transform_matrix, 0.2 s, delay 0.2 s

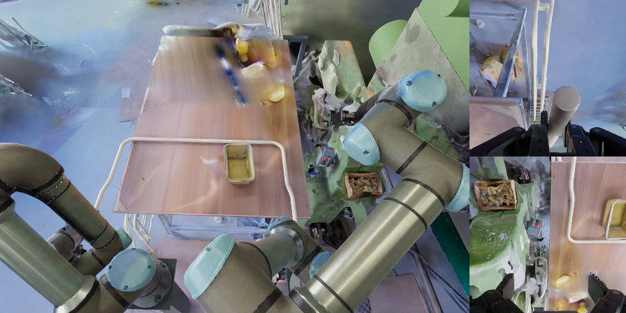R 374 -337 462, 48 1 -88, 0 100 1, 88. L 238 536 41, 72 4 -69, -5 100 0, 18. Camera -167 2 1084, 56 0 -83, 3 -100 2
right matrix: -0.877 0.000 0.481 0.374 0.002 1.000 0.005 -0.337 -0.481 0.006 -0.877 0.462; gripper: 0.088
left matrix: -0.692 -0.047 0.721 0.238 -0.030 0.999 0.037 0.536 -0.722 0.004 -0.692 0.041; gripper: 0.018

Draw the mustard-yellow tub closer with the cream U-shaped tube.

left matrix: -0.692 -0.048 0.720 0.261 -0.031 0.999 0.038 0.531 -0.721 0.004 -0.693 0.038; gripper: 0.000
